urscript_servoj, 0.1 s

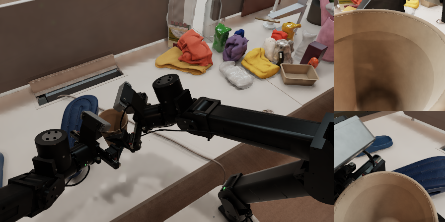R joints 19 60 41 -3 -32 -13, 297 -104 211, 56 75 -36, 80 -60 0, 87. L joints -45 98 55 25 21 10, 299 -102 163, 34 -89 -29, -94 -35 0, 63. Camera -123 -1 702, 58 -36 -73, -54 -84 0
servoj([0.3333, 1.0555, 0.7149, -0.0555, -0.5523, -0.2319]) # right
rq_move(1) # right
servoj([-0.7861, 1.7177, 0.9666, 0.4310, 0.3623, 0.1668]) # left
rq_move(70) # left

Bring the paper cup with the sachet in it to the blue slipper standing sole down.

servoj([0.2952, 1.0061, 0.7052, -0.1066, -0.5877, -0.2502]) # right
rq_move(0) # right
rq_move(104) # left
